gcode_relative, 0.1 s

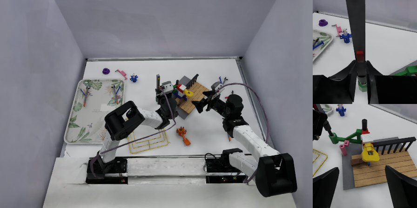R 309 -174 191, 76 64 -15, 64 -76 0, 82. L 374 39 168, 93 36 1, 36 -93 1, 14. Camera -173 54 959, 50 0 -87, -1 -100 0

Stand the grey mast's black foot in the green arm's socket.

T1 G91 G1 X0.0 Y0.0 Z0.0 A0.0 B0.0 C0.0 S83.0
T2 G91 G1 X-0.2 Y-0.4 Z0.2 A0.0 B0.0 C0.0 S0.0
